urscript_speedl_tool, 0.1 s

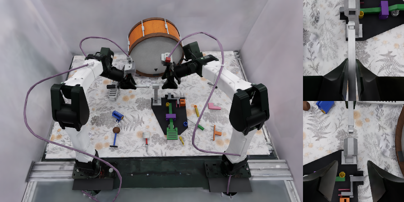R 44 670 506, -87 49 3, 3 -2 100, 52. L -100 700 505, 86 51 -2, -1 -1 -100, 12. Camera 853, -2 86 51, 100 2 0

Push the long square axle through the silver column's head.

speedl(in_tool([0.000, 0.000, 0.026, 0.00, 0.00, 0.00]), a=5) # right
rq_move(105) # right
speedl(in_tool([0.000, 0.000, 0.000, 0.00, 0.00, 0.00]), a=5) # left
rq_move(255) # left
